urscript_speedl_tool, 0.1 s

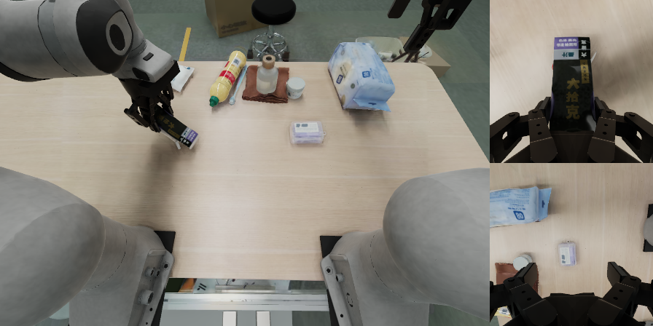R 253 208 359, -1 100 0, -5 0 -100, 85. L -221 445 375, 5 100 -6, -43 -3 -90, 48. Camera 521, -1 88 48, 100 1 0

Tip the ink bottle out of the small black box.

speedl(in_tool([0.000, 0.000, 0.000, 0.00, 0.00, 0.00]), a=5) # right
rq_move(0) # right
speedl(in_tool([0.004, -0.002, 0.001, 0.00, 0.00, 0.00]), a=5) # left
rq_move(230) # left
